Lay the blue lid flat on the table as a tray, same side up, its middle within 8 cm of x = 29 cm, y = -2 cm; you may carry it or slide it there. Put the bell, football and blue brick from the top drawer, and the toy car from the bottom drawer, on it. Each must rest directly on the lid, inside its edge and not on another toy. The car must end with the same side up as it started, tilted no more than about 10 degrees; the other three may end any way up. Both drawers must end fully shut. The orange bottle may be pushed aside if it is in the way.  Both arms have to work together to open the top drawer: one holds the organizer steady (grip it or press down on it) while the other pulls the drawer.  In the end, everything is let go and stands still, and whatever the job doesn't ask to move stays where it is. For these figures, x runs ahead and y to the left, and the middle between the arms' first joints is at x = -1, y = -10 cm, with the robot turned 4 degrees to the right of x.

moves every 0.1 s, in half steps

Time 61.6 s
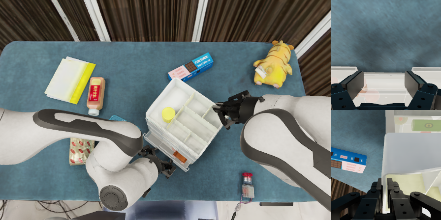C569 R538652309450578538439500421005e585551185 L497704281534584543421500562054e387581258

R500502496 L448510425491498509512
R500502496 L448510425491498509512
R500502496 L453510431491498509512
R500502496 L455510432491498507512
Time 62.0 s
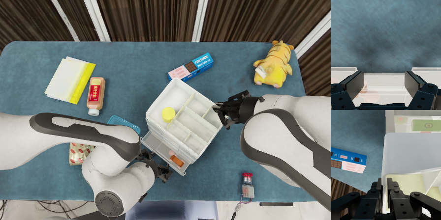C569 R538652309450578538439500421005e585551185 L494704277533585542421500561054e388577256

R500502496 L457510436491498507512
R500502496 L457510436491498507512e521454468
R500502496 L460510440493498507512e525454469
R500502496 L460510440493498507512
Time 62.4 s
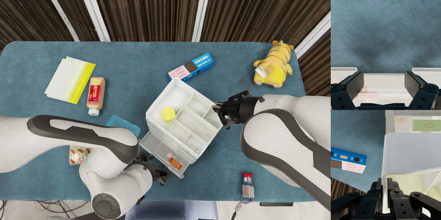C569 R538652309450578538439500421005e585551185 L493704275532585541421500562054e388576254

R500502496 L459510438493498507512
R500502496 L459510438494498505512
R500502496 L462510442494500505512
R500502496 L466510445494500505512e515468474
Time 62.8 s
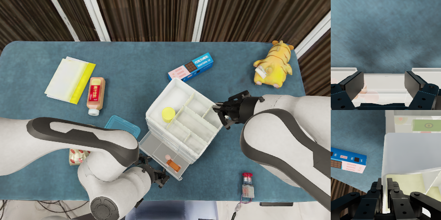C569 R538652309450578538439500421005e585551185 L491704273531586541421500561054e390573253

R500502496 L469510451494500503512e516470478
R500502496 L471510453494500503512
R500502496 L471510455494500503512
R500502496 L473510457496498504512
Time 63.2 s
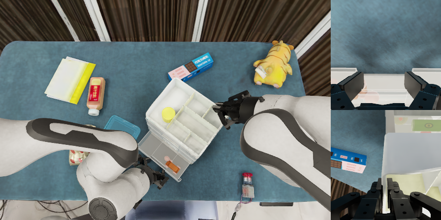C569 R538652309450578538439500421005e585551185 L490705271531586540421500561054e391572252

R500502496 L476508458496498504512
R500502496 L483506468496498502512
R500502496 L490502485498500500506
R500502496 L501496506
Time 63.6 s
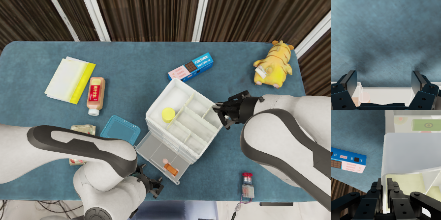C569 R538652309450578538439500420005e585551185 L487707265529588538421500561066e392569250

R500502496 L506492517
R500502496 L508492517
R500502496 L510494515
R500502496 L509496509
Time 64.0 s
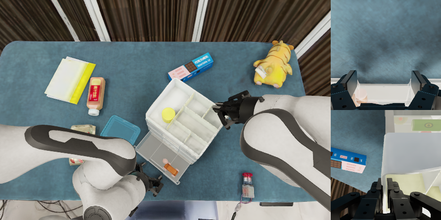C569 R538652309450578538439500420005e585551185 L487706267529587539420500561066e392569249

R500502496 L507498505
R500502496 L506500501
R500502496 L506500499
R500502496 L506502497
R500502496 L506502497
R500502496 L499502490
R500502496 L494502483
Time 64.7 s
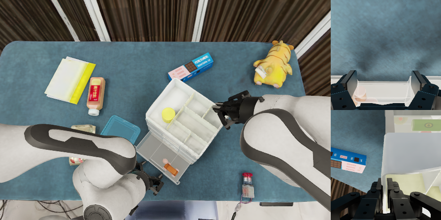C569 R538652309450578538439500420005e585551185 L487705267530587539421500561066e392568249

R500502496 L487498473496502502500
R500502496 L480496466493500507500e517470472
R500502496 L472488463482498516500e555434448
R500502496 L462482462471498527500
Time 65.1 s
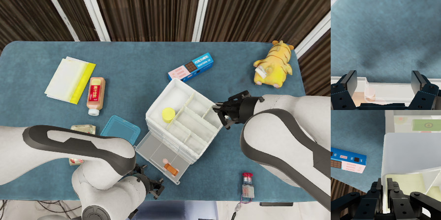C569 R538652309450578538439500420005e585551185 L488704263530590533421504562066e393566246

R500502496 L455458471467498534500
R500502496 L452440483468500540500
R500502496 L454426499468500542500e504436343
R500502496 L455422497464498544500e420502388
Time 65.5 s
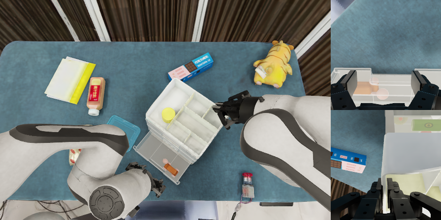C569 R538652309450578538439500420005e585551185 L487695263518596522421501561066e403554232

R500502496 L483432506462498536500e411526453
R500502496 L512432515463500528500e422534502
R500502496 L538434518466502518500e445534532
R500502496 L552450521473502509500
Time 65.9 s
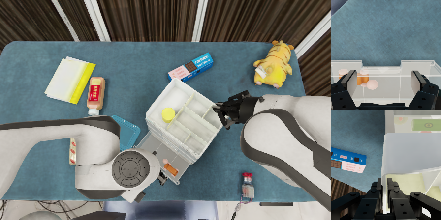C569 R538652309450578538439500420005e585551185 L488686269505599509421498561066e399554229

R500502496 L548474517483502506500
R500502496 L535498510485500508500
R500502496 L523508506487500509500
R500502496 L513512507489498511500
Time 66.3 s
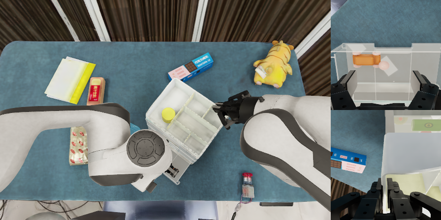C569 R538652309450578538439500420005e585551185 L495682272506600504421502562066e399556234

R500502496 L505514510493498513500
R500502496 L501514510493498513500
R500502496 L501514510495500513500e540492516
R500502496 L501514510495500513500e540492516
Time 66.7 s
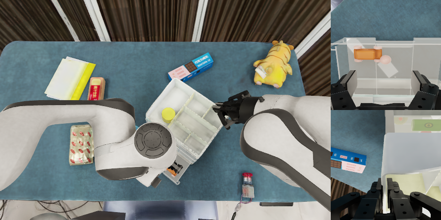C569 R538652309450578538439500420005e585551185 L498682274505600503421502561066e403556237

R500502496 L503512508493500513500
R500502496 L498512504495498511500
R500502496 L496512498495498511500
R500502496 L489512495495498511500
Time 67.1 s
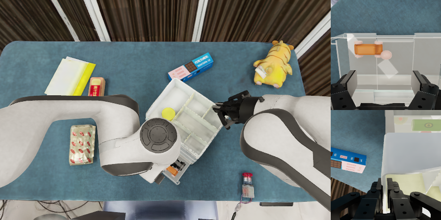C569 R538652309450578538439500420005e585551185 L500682276504600502421502562066e404556239

R500502496 L487514493495498511500
R500502496 L487514493497498510500
R500502496 L489514493497498508500
R500502496 L491512495497500508500
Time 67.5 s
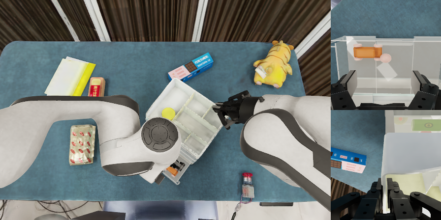C569 R538652309450578538439500420005e585551185 L499683275502600500421502561066e405556239

R500502496 L494508499499500506500
R500502496 L496504502
R500502496
R500502496
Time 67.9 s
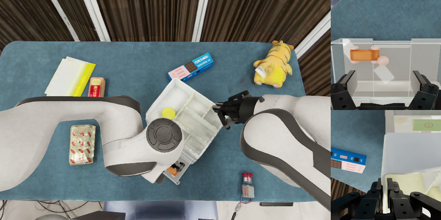C569 R538652309450578538439500420005e585551185 L498684275499600501421499561066e408555239

R500502496
R500502496
R500502496 L502498496
R500502496 L502498496
R500502496 L502498496
R500502496 L502498496
R500502496 L502498496
R500502496 L483522494503500494500
R500502496 L465544492507500491500
R500502496 L463552494507500491500
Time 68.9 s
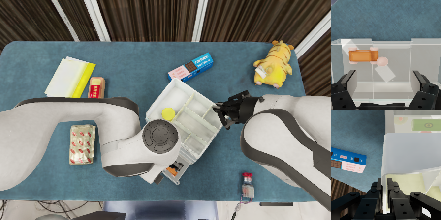C569 R538652309450578538439500420005e585551185 L497686275502600501421501561066e408555239

R500502496 L463552494508498495500
R500502496 L476544499506498499500
R500502496 L486536503508500501500e538490502
R500502496 L495534507508502503500e547490507
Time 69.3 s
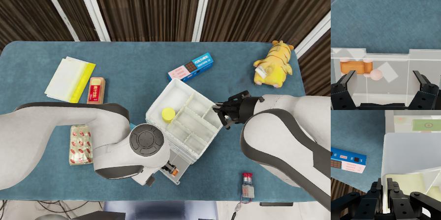C569 R538652309450578538439500420005e585551185 L493692274504600500421503561066e409555240

R500502496 L498534504508502503500
R500502496 L501534506508500503500
R500502496 L499532510510498503500
R500502496 L492522505511498505500
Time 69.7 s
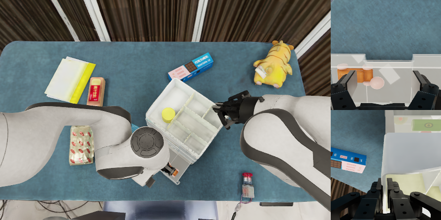C569 R538652309450578538439500420005e585551185 L493696272504600499422504562066e412555242

R500502496 L486510497509498505500e515492492
R500502496 L481502490507498507500e497494488
R500502496 L476500480503496506500
R500502496 L473500475503496506500
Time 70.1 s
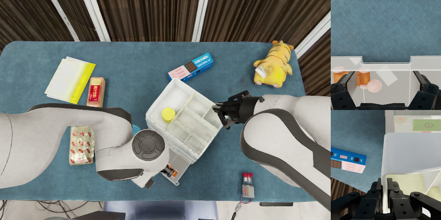C569 R538652309450578538439500420005e585551185 L492698272502600499422502562066e414555242

R500502496 L475500472
R500502496 L477502472
R500502496 L479502474
R500502496 L484502480e472506497
